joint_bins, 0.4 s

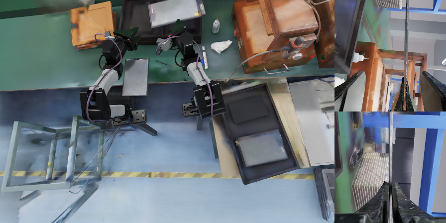R joints 10 65 30 31 -10 -89, 384 -147 440, 94 35 -7, 7 0 100, 3. L joints -8 74 35 31 20 -87, 379 65 426, 88 -46 -12, 10 -7 99, 53. Camera -266 -146 1281, 24 11 -96, -10 -98 -14

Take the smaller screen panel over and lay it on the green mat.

136 132 129 128 132 127 0 126 127 124 132 127 126 154
